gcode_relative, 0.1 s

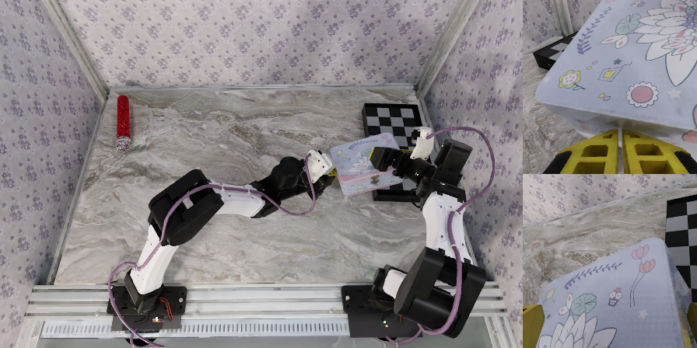R 339 -335 187, 82 37 -44, 18 -90 -40, 93. L 319 -193 120, 44 -86 -24, -89 -46 0, 0. Camera -175 0 952, 51 1 -86, 0 -100 -1

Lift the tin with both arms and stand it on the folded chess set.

T1 G91 G1 X4.0 Y-11.2 Z0.2 A-0.1 B0.0 C-0.9 S91.6
T2 G91 G1 X4.7 Y-11.0 Z-1.7 A-0.3 B-0.3 C0.3 S1.0
